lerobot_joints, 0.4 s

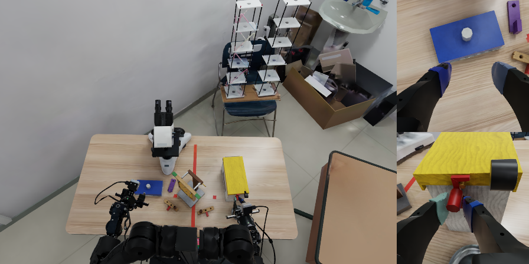R joints -31 22 8 84 17 22 30, 249 -215 127, 93 26 -25, 24 -97 -9, 15. L joints 25 -48 -12 105 -45 -11 37, 256 274 146, 62 -18 -77, -28 -96 -1, 45. Camera -104 -26 1325, 52 1 -85, 3 -100 1
{"right_j1.pos": -30.5, "right_j2.pos": 22.1, "right_j3.pos": 7.6, "right_j4.pos": 83.8, "right_j5.pos": 17.2, "right_j6.pos": 21.8, "right_j7.pos": 29.7, "right_grip.pos": 15, "left_j1.pos": 25.0, "left_j2.pos": -47.8, "left_j3.pos": -12.3, "left_j4.pos": 104.8, "left_j5.pos": -44.7, "left_j6.pos": -11.2, "left_j7.pos": 37.4, "left_grip.pos": 45}

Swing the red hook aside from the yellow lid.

{"right_j1.pos": -32.4, "right_j2.pos": 20.2, "right_j3.pos": 5.1, "right_j4.pos": 88.7, "right_j5.pos": 2.7, "right_j6.pos": 8.3, "right_j7.pos": 28.8, "right_grip.pos": 0, "left_j1.pos": 25.0, "left_j2.pos": -47.8, "left_j3.pos": -12.3, "left_j4.pos": 104.8, "left_j5.pos": -44.7, "left_j6.pos": -11.2, "left_j7.pos": 37.4, "left_grip.pos": 44}
